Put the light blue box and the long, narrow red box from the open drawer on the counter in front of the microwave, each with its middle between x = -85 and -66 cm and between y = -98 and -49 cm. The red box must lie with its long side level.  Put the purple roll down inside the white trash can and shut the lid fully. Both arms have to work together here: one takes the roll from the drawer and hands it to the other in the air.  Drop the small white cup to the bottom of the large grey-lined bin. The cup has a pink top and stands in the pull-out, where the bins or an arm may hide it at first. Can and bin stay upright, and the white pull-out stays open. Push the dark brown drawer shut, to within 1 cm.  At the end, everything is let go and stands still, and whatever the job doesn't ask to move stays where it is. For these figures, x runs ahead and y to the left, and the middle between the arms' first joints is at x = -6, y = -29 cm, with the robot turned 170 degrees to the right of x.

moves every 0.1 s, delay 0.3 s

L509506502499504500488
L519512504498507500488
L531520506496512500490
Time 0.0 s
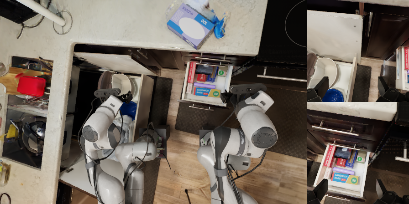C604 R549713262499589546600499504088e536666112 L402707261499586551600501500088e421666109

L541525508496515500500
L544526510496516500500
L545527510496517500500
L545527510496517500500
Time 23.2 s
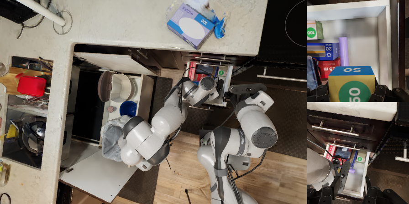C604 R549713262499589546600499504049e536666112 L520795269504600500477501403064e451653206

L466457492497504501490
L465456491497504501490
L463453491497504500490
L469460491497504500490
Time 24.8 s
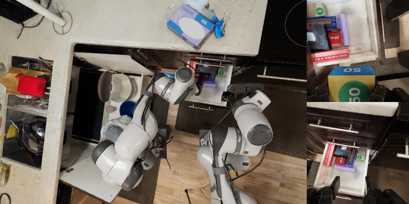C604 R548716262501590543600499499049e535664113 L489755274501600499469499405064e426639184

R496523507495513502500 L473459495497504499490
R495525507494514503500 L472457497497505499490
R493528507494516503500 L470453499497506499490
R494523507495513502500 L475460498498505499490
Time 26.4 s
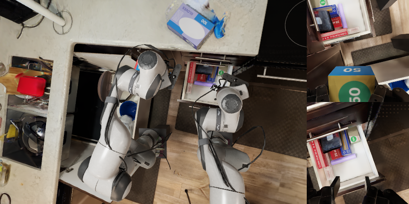C604 R540744264509598518587501451049e527648135 L459718282500600498460499408064e414637172

R493524507496514504500 L473465506497507500490
R493526507496515505500 L472466509497507500490
R492528507496517505500 L469464513497508500490
R494523507497513504500 L475470511497507499490
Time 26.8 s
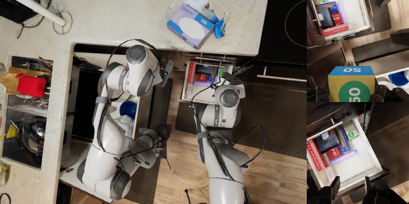C604 R538752264507599513580502440049e526645142 L451710285500600499457499410064e414637172

R494525507497514504500 L474473515497507499490
R494527507497515505500 L473474518497508500490
R494531507496517505500 L470473522497509500490
R495526506497514505500 L476477518497508500490
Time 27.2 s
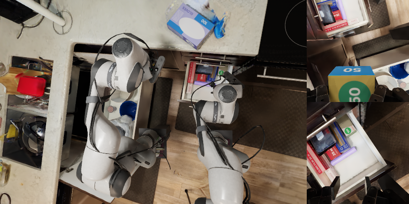C604 R537758264506599509572502431049e526642149 L444703289500600499454499411064e414637174

R495528506497514505500 L476479521497508499490
R495529507497515505500 L475481524497508499490
R495532508497517505500 L472482528497509499490
R496527507497514504500 L479484522497508498490
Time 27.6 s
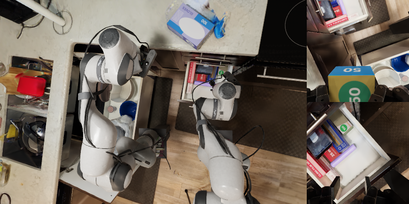C604 R536766264503600506562503422049e527640157 L435697296500600499450500413064e415638179

R496529507498515504500 L480487524497508497490
R497531509498516505500 L481490526497508497490
R497534509498517505500 L478491531497508497490
R498529508498514504500 L483491524496507497490
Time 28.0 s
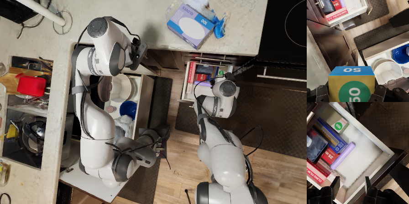C604 R535775265499600503550503413049e529638168 L426695305499600500446499416064e417639187

R498531508498515504500 L484494527496508497490
R499533510498516504500 L484496529497508496490
R500537511498518505500 L481497534498509496490
R499531510498514504500 L485497527498508497490
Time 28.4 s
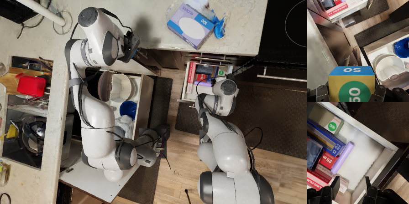C604 R535783266497600502538503407049e531638178 L418695314499600499443499418064e418641196

R501534510498515504500 L484499528497508497490
R502536512498516504500 L485500530497508497490
R504541513498518504500 L483502534498508496490
R503534511498514503500 L487500527498507497490
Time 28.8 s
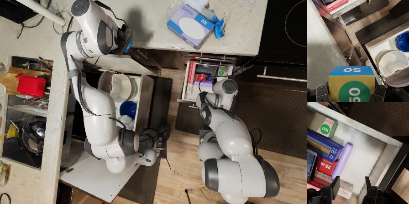C604 R536792267494600502524503403049e535639190 L411697323500600499440499420064e419645207

R507538512498515503500 L489503524498507497490
R511541513498517503500 L492504521498507497490
R514546514498518502500 L493506520499508497490
R515547514498518502500 L496507515499507497490
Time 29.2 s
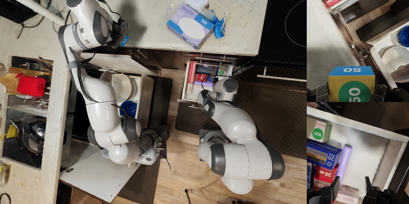C604 R537802269492600501510502401049e540643203 L405700333501600498437499422064e418651217

R513545514498516502500 L499507509499506497490
R510539513498514501500 L503505504499505497490
R509533512499512501500 L505502502499505497490
R507526511499510501500 L506499502500505497490
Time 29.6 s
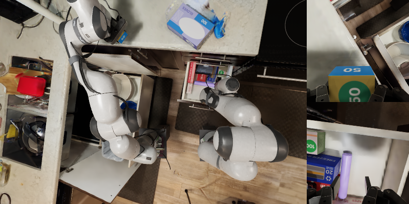C604 R541813272490599502494501400049e545649215 L401706338501600497435499424064e418656223

R505518509500507500500 L506496501501505497490
R503510507500505500500 L505498501501505497490
R502505505500504500500 L506500500501505496490
R502503504500503500500 L506502499501504496490
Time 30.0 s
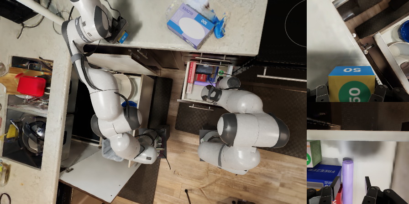C604 R543821274489599501486500401049e548655223 L401708339501600496435498424064e417657225

R502502503 L506504499501504496490
R502502502 L506505497501504496490
R501502502 L507505496500504496490
R501502501 L508503496500504496490
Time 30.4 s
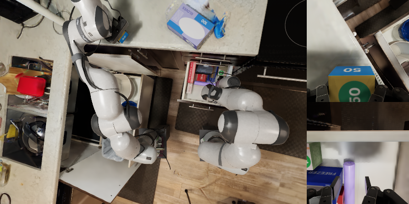C604 R543822275489599502484500401049e549656225 L400710340501600496435498424064e417658225

L508501495500504496490
L508500495500504496490
L508501495500504496490
L508500495500504496490
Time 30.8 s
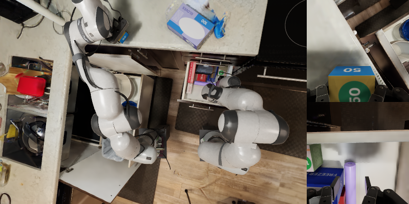C604 R544822275489599502482500402049e549656225 L400711340501600497435498424064e417658225

L508501495500504496490
L508500495500504497490
L507500495500503497490
L507500495500502498490
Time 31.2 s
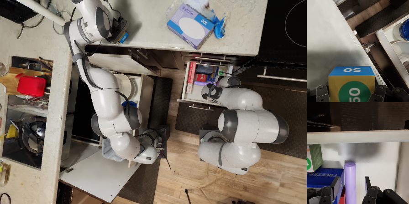C604 R544823275489599502482500402049e549657226 L400711340502600497434499425064e417658225

L506500495
L506500495
L505500495
L503500496
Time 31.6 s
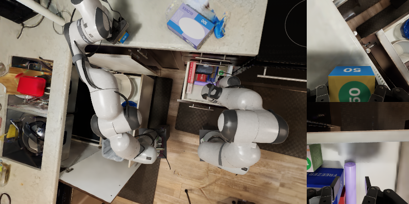C604 R544823275489599502482500402049e549657226 L401711340503600497433500426064e417657225

L502500497
hold
hold
hold
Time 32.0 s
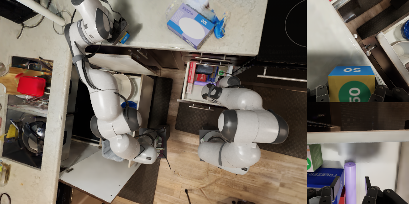C604 R544823275489599502482500402049e549657226 L402712339504600497432500427064e417656224

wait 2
R501507502503500501500
R501515504506499502500
R500524505507498503500
R500531503507497504500
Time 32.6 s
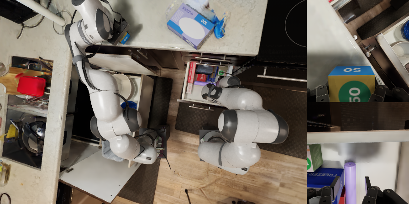C604 R544823276489599502482501402049e550658226 L402712339504600497432501427064e418656223

R498533502505497504500
R495532504504497503500
R493529507503497503500
R491527509502497502500
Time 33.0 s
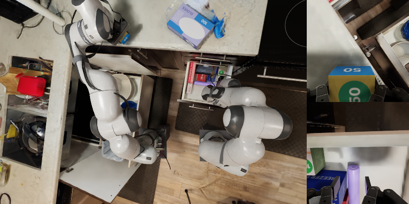C604 R545829276488599509482506402049e555663230 L402712339504600497432501427064e418656223

R491526509502497502500
R492526509502497502500
R492526508501497502500
R492527508501497501500
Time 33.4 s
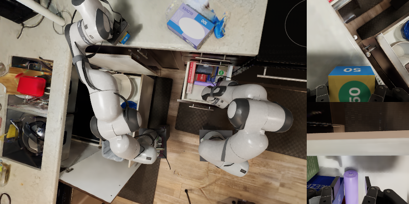C604 R544836277487599510481507402049e560670236 L402712339504600497432501427064e418656223

R494520507501497501500
R496514506501497500500
R498508505501497500500
R499504504501497500500
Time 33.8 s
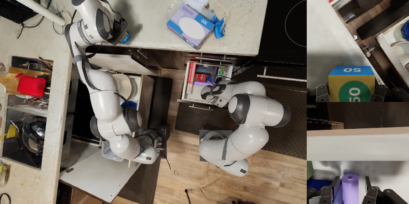C604 R542842278486599510481507402049e561676239 L402712339504600497432500427064e418656223

R499502503501497500460
R499502502501497500460
R499502502501497500460
R500502501501498500463
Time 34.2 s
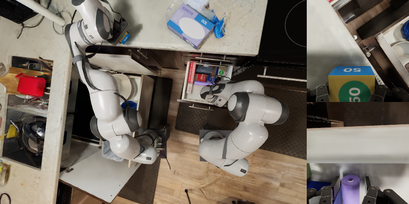C604 R542844278486599510482507402047e561678241 L402712339504600497432500427064e418656223

R500502500500499500472
R500503500500500500472
R500502499500500501472
R500502499
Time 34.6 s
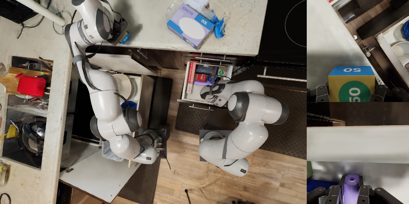C604 R542844279486598511484508402027e561678241 L402712339504600497432500427064e418656223

R500502499
R500502499
R500502499
R500502499 L499500501500500500524
R500502499 L499500501500500500524
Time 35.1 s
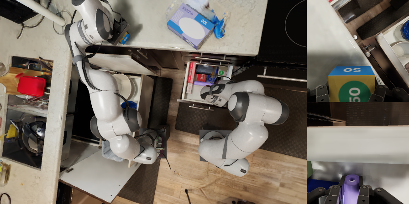C604 R542844279486598511484508402027e561678241 L402712339504600497432500427064e418656223

R500502499 L499500501500500500524
R500502499 L500499501500500500518
R500502499 L502498501500501500510
R500502499 L503497501
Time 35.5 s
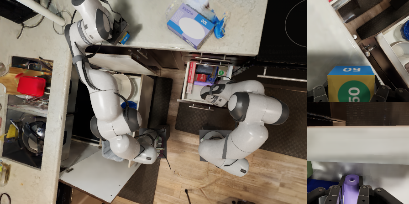C604 R542844279486598511484508402027e561678241 L401712339503600497432500426078e418656223

R500502499 L503497501
R500502499 L503497501
R500502499 L502498500
R500502499
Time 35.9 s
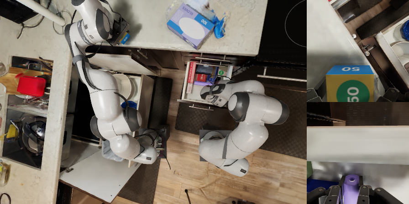C604 R542844279486598511484509402027e561678241 L401712339503600497432500426088e418656224

R500502499
R500502499
R500502499
R500502499
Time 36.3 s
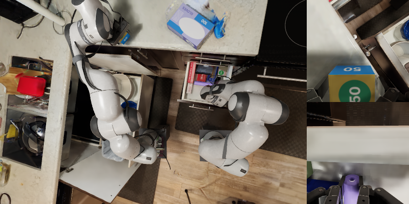C604 R542844279486598511484509402027e561678241 L402711339503600497432500427088e418656224

R500502499
R500494498
R501485497
R501474495 L499491501
R502462493 L498483501
R501452491 L498473502
R500445490 L498468503
R500442488 L498465504
R500442486 L499466506
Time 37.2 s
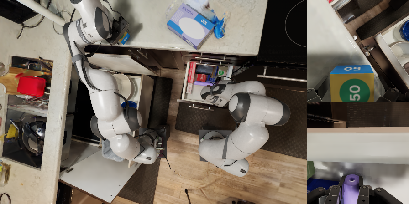C604 R543841279486598511484509402027e562676239 L402709338503600496432500427088e417657224

R500455485 L500477507
R500467485 L502489508
R499478486498502500490 L504498508
R497485488498503500490 L505502507
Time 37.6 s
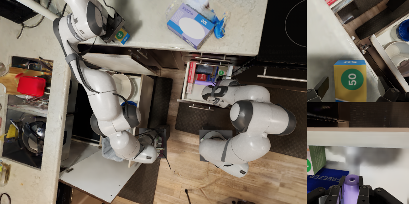C604 R543830279485598512486510402027e561666232 L401698337503600496432499427088e416659227

R496488490498503500490 L506502505
R497488492498503501490 L506500504501499497500
R497488494498502500490 L504499502
R499490497 L503499501
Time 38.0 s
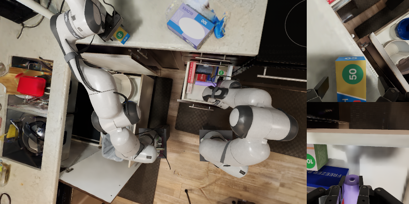C604 R544826277486598512486510401027e559661228 L400697339502600496431498427088e415662230

R501493498
R500497499
hold
R499502501
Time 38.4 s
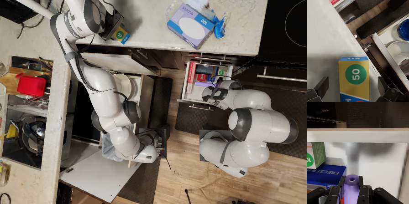C604 R543824276486598511484508402027e558659226 L401696340504600497432500427088e414663231

R499503502
R499503502
R500503502
R500503502
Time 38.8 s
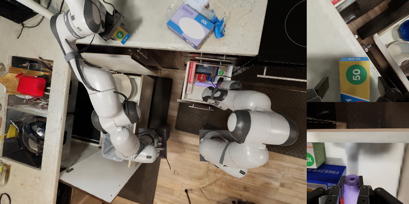C604 R543822275486598510484508402027e557658225 L401696340504600497432501427088e414663231

R501503502
R501503502
R502503502
R496498502501498500490 L501498491499496501477
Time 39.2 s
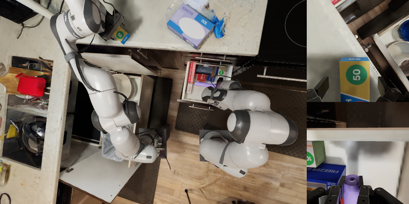C604 R543822275486598510484508402027e557658225 L401696340504600497432501427088e415662230

R489493502502495500490 L502496482498492502477
R480485501503491500490 L504493468496486503479
R473478501504487500490 L504489455495482505488
R479479499504488500490 L502490459496486505500
R477474496505485499490 L502491454495484505500
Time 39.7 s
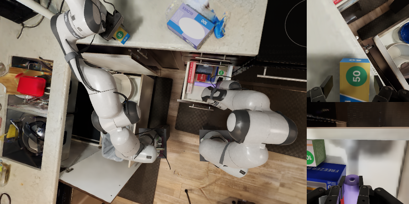C604 R540822276485598510486508401027e556658224 L403696338504600496437499422067e415661228

R468471495505482499490 L501494449494481505500
R469475493504484500490 L499498458495485504500
R457474492504481500490 L500500455494483503500
R445474490503478501490 L500502452493481504500
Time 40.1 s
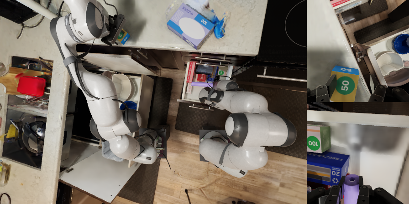C604 R537817278485598514494513401027e554655221 L405693328501600492453493412064e418654221

R447480489502480502490 L499503460494485503500
R435481487501477503490 L500504458494484503500
R425482486501475503490 L500505455493481503500
R428490485499478504490 L499504464495485503500
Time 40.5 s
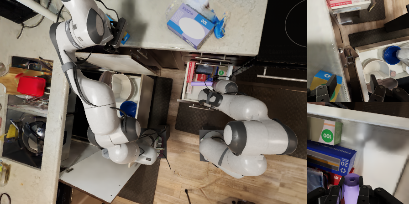C604 R535810280486597518503518402027e552651216 L406692319501599486467487407064e418649214

R431497482497481504490 L498503473497491502500
R423498481497479505490 L498505470496488502500
R427503481497481506490 L497505476497491502500
R419500480497478507490 L498507468495486502500
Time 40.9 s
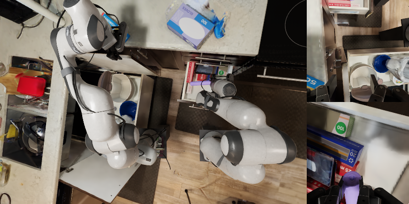C604 R530802281486597521515523404027e549646209 L408693309502598480484481403064e418646208

R425505479496480507490 L497505474496490502500
R431508479495483507490 L497503480498494502500
R437511478494486507490 L496501486499497502500
R428507478495482508490 L497505478497491502500
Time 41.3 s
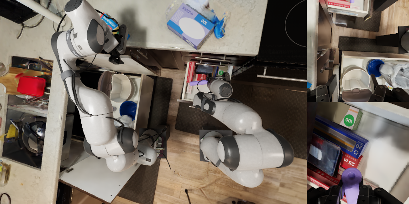C604 R524798282485596523524526407027e546645207 L409695303504597476496476403064e418644205

R431508478495483508490 L497505480497492502500
R421503479496479508490 L498508471495487501500
R427506479496481508490 L498506476497490501500
R433507478495484508490 L498504481498493500500
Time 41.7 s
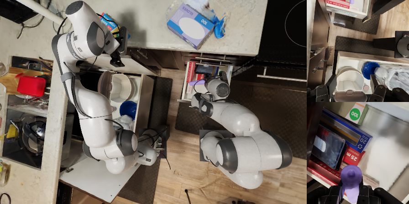C604 R520796282484596523530527408027e545644205 L409696300506596473502473404064e417643203

R426504479495481509490 L500507476497489499500
R432506479495483509490 L500506480498490499500
R424502480496480509490 L502511473496486498500
R431504480496482509490 L502508478497489498500
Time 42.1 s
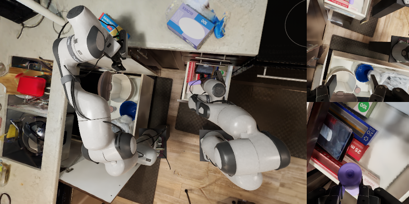C604 R514794282483596523538528412027e544643204 L409698295507595470512470406064e416642200

R437506480495485509490 L502506483499492498500
R431503480496482510490 L503509479498488498500
R422498483497479511490 L504515473496483497500
R430499484497482511490 L503513477497486497500
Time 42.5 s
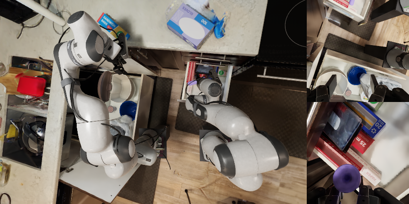C604 R507793282481596523545529416027e543643203 L409700291511594467521466409064e416641197

R438501485496486511490 L502510484499490497500
R432497487497484512490 L502513483499487496500
R422493488498480512490 L503518479498482496500
R426493489498482513490 L501516482499484496500
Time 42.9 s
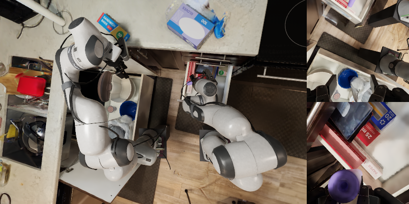C604 R500791281479596520555529422027e542643203 L410704284516592463533460415064e414640194

R441494493498487512490 L500511487501489497500
R454492499500486509482 L501514485501486496500
R461489504502483507492 L503519481499481495500
R470489504503486504500 L502517484500484495500
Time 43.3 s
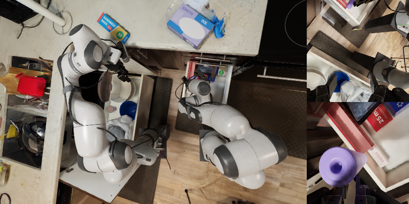C604 R483790278470594515563532429007e544644206 L411708279523589462543455422064e413640190

R500500500500500500500 L500500500500500500500
R500500500500500500500 L500500500500500500500
R503501499 L501498503
hold
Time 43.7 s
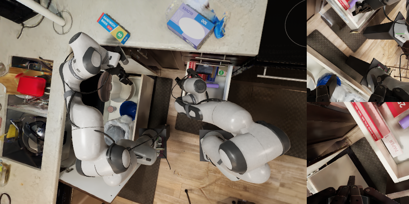C604 R474788278464592513567535435000e547646209 L411712275530587462551451429064e412639187

L497499501
L497499501
L497499501
R506506504502501496500 L497499501
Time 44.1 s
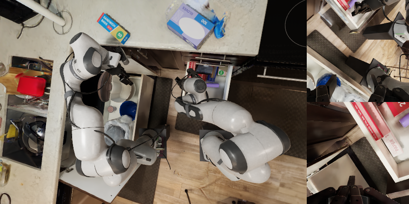C604 R475788278464592512567535434000e546646210 L412712276530588462551452429064e412639187

R511511507503502494500 L498499501
R516516512504504491500 L498499501
R518515517506505489500
R519514520507505488500
R518512520507505487500
R518511520507506488500
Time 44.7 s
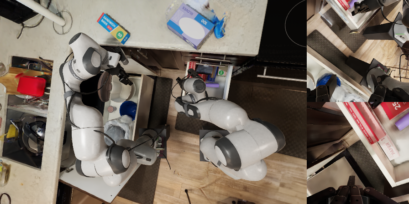C604 R478794279470594513567531432000e541647212 L411712276530588462551452429064e412639187

R517512519507506488500
R518514518507506489500
R518516518506505489500
R517522517505504490500
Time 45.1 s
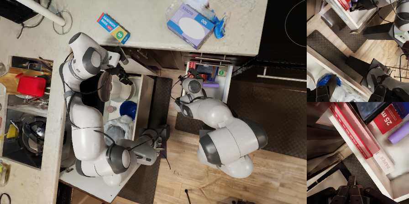C604 R484799284483597520567526430000e528648213 L412712276530588462551452429064e412639187

R516528516505504491500
R514534514504502494500
R513538511503501496500
R514536508
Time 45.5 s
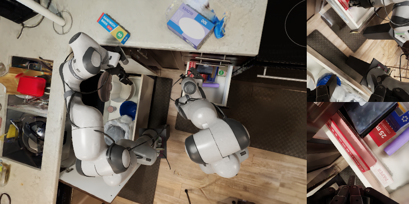C604 R488803288494597525565523428000e516650213 L411712276530588462551452429064e412639187

R516533506
R515529505
R514526504
R512525502
